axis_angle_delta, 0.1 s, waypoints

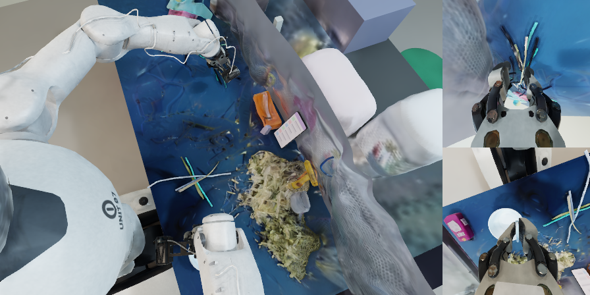R 210 -89 142, -36 10 -93, 26 96 0, 6. L 551 539 99, 35 17 -92, -93 -9 -37, 26. Camera 298 -113 943, 13 33 -94, 93 -36 0

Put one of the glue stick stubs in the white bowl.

right position: -0.7 -3.3 -0.7; rotation: 0.10 0.94 -0.31 3.1; gripper: 0.0
left position: 0.0 0.0 -0.1; rotation: 0.07 0.47 0.88 0.1; gripper: 2.6
